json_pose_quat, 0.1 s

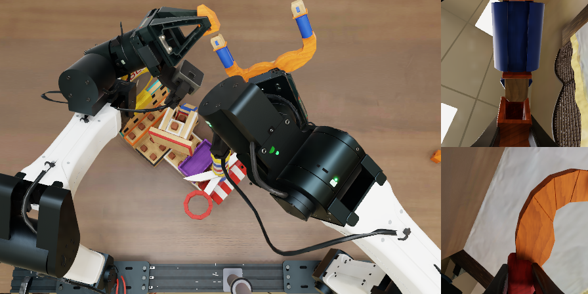R 285 -87 406, 84 -13 -52, 52 45 73, 19. L 353 17 450, 13 -89 44, 84 -13 -52, 19. Camera 32 -2 896, 29 -1 -96, 0 -100 1
{"right": {"position": [0.285, -0.087, 0.406], "rotation": [0.445, 0.483, 0.726, 0.204], "gripper": 0.019}, "left": {"position": [0.353, 0.017, 0.450], "rotation": [0.442, 0.210, 0.488, -0.723], "gripper": 0.019}}

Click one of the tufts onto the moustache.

{"right": {"gripper": 0.000}, "left": {"position": [0.351, 0.015, 0.446], "rotation": [0.442, 0.212, 0.487, -0.723], "gripper": 0.003}}
